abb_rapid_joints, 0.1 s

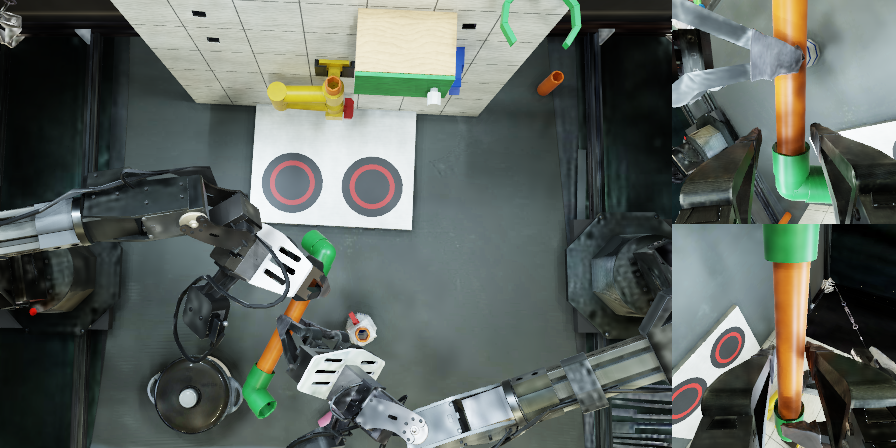R joints 23 13 2 -59 54 -14, -65 64 228, 45 69 -56, 17 55 82, 21. L joints 11 -4 13 -31 60 143, -12 39 236, -38 -46 -80, 40 70 -59, 38. Camera -2 0 949, 9 1 -100, 1 -100 -1
T_ROB_R: MoveAbsJ [22.9,12.8,2.0,-59.3,53.7,-13.9], vmax, fine, tool0;
T_ROB_R: g_MoveTo 21.0;
T_ROB_L: MoveAbsJ [11.4,-4.1,13.1,-31.4,59.9,143.0], vmax, fine, tool0;
T_ROB_L: g_MoveTo 38.2;

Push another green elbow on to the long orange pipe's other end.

T_ROB_R: MoveAbsJ [23.6,12.8,2.0,-58.6,53.3,-13.7], vmax, fine, tool0;
T_ROB_R: g_MoveTo 0.0;
T_ROB_L: MoveAbsJ [11.7,-3.2,12.7,-31.5,59.4,143.5], vmax, fine, tool0;
T_ROB_L: g_MoveTo 38.0;
